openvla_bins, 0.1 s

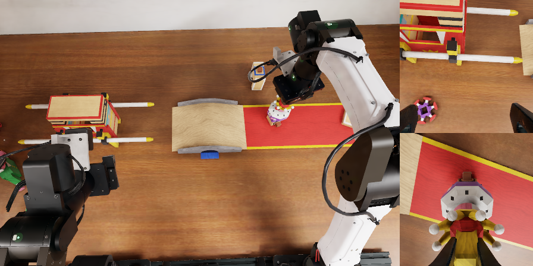R 227 -86 734, -1 35 94, 93 -33 14, 16. L -227 62 614, -3 -32 95, 100 -9 0, 76. Camera 793, 0 -36 -93

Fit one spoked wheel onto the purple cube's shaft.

120 122 121 136 123 153 0 135 116 125 124 143 110 205
